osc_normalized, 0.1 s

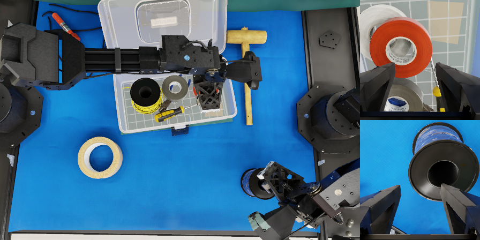R -204 -258 120, 0 0 -100, 71 70 0, 41. L 59 -89 79, 1 -10 -100, -100 -10 0, 41. Camera -168 10 793, 20 -4 -98, 2 -100 5

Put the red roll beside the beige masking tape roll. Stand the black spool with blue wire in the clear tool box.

[0.000, 0.000, 0.000, 0.000, 0.000, 0.000, -0.35, 0.003, 0.001, -0.003, 0.000, 0.000, 0.000, -0.32]
